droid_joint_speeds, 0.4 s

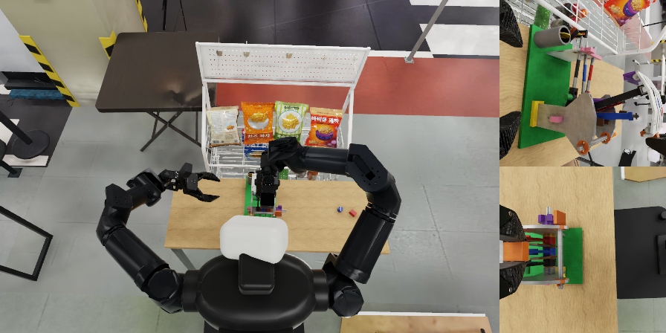R joints 52 -155 -51 -106 -15 -20 61, 383 -52 258, -1 0 -100, 5 100 0, 22. L joints 92 130 46 -73 73 -29 -49, 475 141 138, 5 -88 -47, -100 -5 0, 80. Camera -112 20 1347, 50 -1 -86, 0 -100 1

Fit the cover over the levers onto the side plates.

[0.03, -0.01, 0.02, -0.05, 0.04, 0.06, -0.05, 1.00, 0.00, 0.00, 0.00, 0.00, 0.00, 0.00, 0.00, 0.14]
